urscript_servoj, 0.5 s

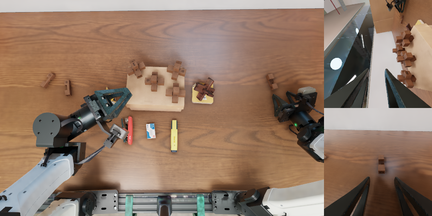R joints -45 118 38 37 -50 -34, 360 -434 33, 89 20 -42, 21 -98 -1, 52. L joints -4 82 18 69 56 90, 304 102 232, 53 -85 5, 11 1 -99, 35. Camera 145 4 705, 25 1 -97, 0 -100 -1
servoj([-0.7826, 2.0585, 0.6702, 0.6483, -0.8788, -0.5964]) # right
rq_move(109) # right
servoj([-0.0699, 1.4361, 0.3181, 1.2110, 0.9804, 1.5739]) # left
rq_move(157) # left

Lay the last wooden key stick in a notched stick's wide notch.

servoj([-0.7085, 2.1375, 0.7501, 0.7134, -0.8285, -0.5273]) # right
rq_move(108) # right
rq_move(154) # left
